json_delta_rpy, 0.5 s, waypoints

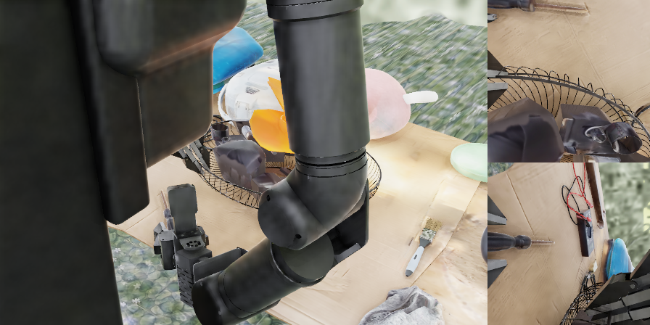R 118 106 18, 55 77 -32, 81 -58 -2, 35. L 205 111 118, 38 -19 -91, 80 -42 42, 5. Camera -496 -546 756, 65 52 -55, 62 -79 0

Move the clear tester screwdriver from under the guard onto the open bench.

{"right": {"position": {"x": -11.2, "y": -36.6, "z": 17.4}, "rotation": {"roll": 0.1, "pitch": -0.1, "yaw": -3.0}, "grip": 0.34}, "left": {"position": {"x": 0.0, "y": -0.3, "z": 0.2}, "rotation": {"roll": 0.0, "pitch": 0.0, "yaw": -0.1}, "grip": 0.00}}
